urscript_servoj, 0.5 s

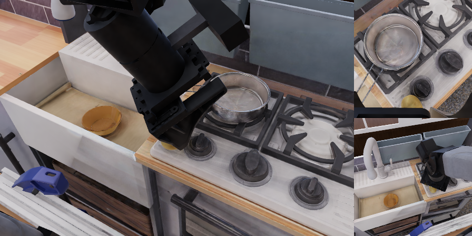R joints 9 78 44 -36 23 46, 260 3 37, 37 -34 -86, -66 -75 0, 56. Camera 11 -155 351, 61 37 -70, 50 -87 -3
servoj([0.1580, 1.3657, 0.7684, -0.6253, 0.4052, 0.8112])
rq_move(63)

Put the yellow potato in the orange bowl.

servoj([0.1537, 1.4112, 0.7432, -0.5762, 0.3955, 0.8033])
